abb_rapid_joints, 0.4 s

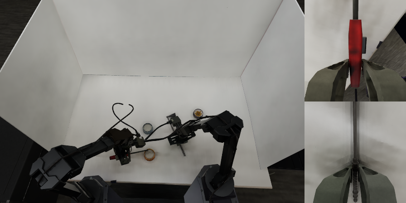R joints 24 18 48 -4 23 14, 244 -174 13, 0 1 -100, 25 -97 0, 8. L joints -46 -1 44 10 66 22, 170 165 130, -11 34 -93, -97 -25 3, 18. Camera -104 -4 1067, 52 -3 -85, -9 -100 -2
T_ROB_R: MoveAbsJ [24.1,18.0,48.5,-3.7,23.2,14.2], vmax, fine, tool0;
T_ROB_R: g_MoveTo 7.9;
T_ROB_L: MoveAbsJ [-46.4,-0.7,43.8,10.5,65.8,22.5], vmax, fine, tool0;
T_ROB_L: g_MoveTo 18.5;

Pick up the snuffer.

T_ROB_R: MoveAbsJ [24.9,5.2,48.2,-0.7,34.7,17.9], vmax, fine, tool0;
T_ROB_R: g_MoveTo 0.0;
T_ROB_L: MoveAbsJ [-37.3,11.1,45.8,3.3,34.7,34.3], vmax, fine, tool0;
T_ROB_L: g_MoveTo 1.6;
